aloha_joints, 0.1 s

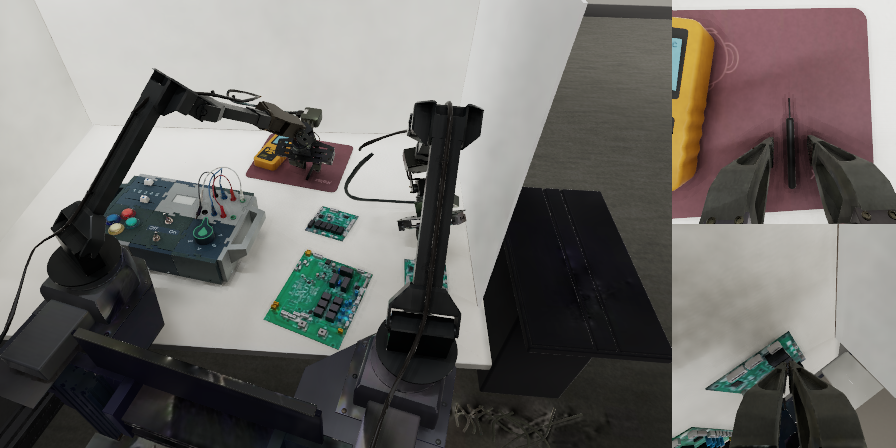R joints 8 42 7 -18 81 38, 318 -304 33, -56 -38 -74, -15 -83 54, 0. L joints -26 50 -15 19 33 -41, 551 70 17, 43 -1 -90, -1 -100 1, 31. Camera -368 -282 819, 66 20 -72, 29 -96 0
[-0.447, 0.867, -0.262, 0.332, 0.576, -0.712, 0.46, 0.143, 0.741, 0.119, -0.317, 1.409, 0.658, 0.00]

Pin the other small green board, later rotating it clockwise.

[-0.447, 0.867, -0.262, 0.332, 0.576, -0.712, 0.46, 0.143, 0.757, 0.112, -0.313, 1.399, 0.668, 0.00]
